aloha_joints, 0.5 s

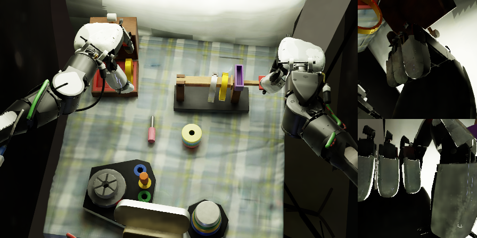R joints -13 -62 69 104 40 -138, 556 -200 110, 33 67 -67, -89 45 1, 0, tips 42 83 63, 45 58 67, 27 75 4, 41 71 -10, 53 70 -27. L joints 22 -70 77 95 27 -59, 572 115 88, 11 -56 -82, 99 9 7, 77, tips 14 -123 84, 15 -21 86, 19 -74 17, 37 -73 8, 51 -74 -6. Camera 11 -50 1016, 43 4 -90, 8 -100 0
[0.384, -1.223, 1.348, 1.661, 0.473, -1.028, 0.81, 0.014, -0.123, 0.084, 0.015, -0.021, 0.086, 0.019, -0.074, 0.017, 0.037, -0.073, 0.008, 0.051, -0.074, -0.006, -0.227, -1.082, 1.212, 1.814, 0.689, -2.404, 0.00, 0.042, 0.083, 0.063, 0.045, 0.058, 0.067, 0.027, 0.075, 0.004, 0.041, 0.071, -0.010, 0.053, 0.070, -0.027]

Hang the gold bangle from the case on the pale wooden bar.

[0.416, -1.235, 1.374, 1.730, 0.466, -1.101, 0.87, 0.014, -0.123, 0.084, 0.015, -0.021, 0.086, 0.019, -0.074, 0.017, 0.037, -0.073, 0.008, 0.051, -0.074, -0.006, -0.227, -1.082, 1.212, 1.814, 0.689, -2.404, 0.00, 0.042, 0.083, 0.063, 0.045, 0.059, 0.067, 0.027, 0.075, 0.004, 0.041, 0.071, -0.010, 0.053, 0.070, -0.027]
